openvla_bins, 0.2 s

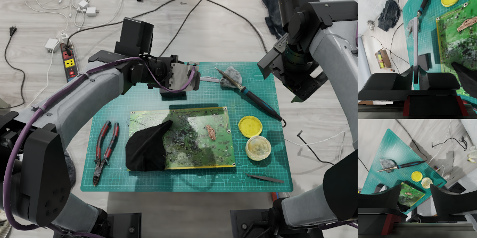R 256 -83 622, 32 17 93, 63 70 -34, 86. L -12 -121 692, 68 -3 73, -12 98 14, 13. Camera 721, -2 -42 -91

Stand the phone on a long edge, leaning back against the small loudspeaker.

128 128 128 128 128 129 254 114 128 129 99 129 124 0
